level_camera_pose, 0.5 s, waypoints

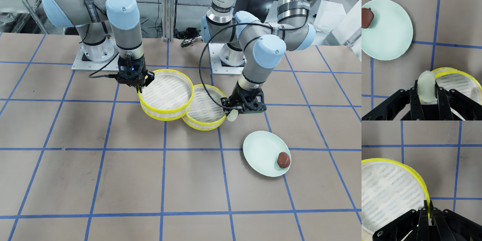R -130 556 454, 0 100 0, -100 0 -3, 8. L 246 597 386, 0 100 -1, -99 0 -10, 37. Camera 708, 5 87 50, 100 -6 0
R468639364500600500400500497008 L561649346500600499401500490037

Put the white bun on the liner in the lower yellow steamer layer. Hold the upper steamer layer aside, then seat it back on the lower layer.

R457639363500600500400500497000 L553649353500600500401500490037
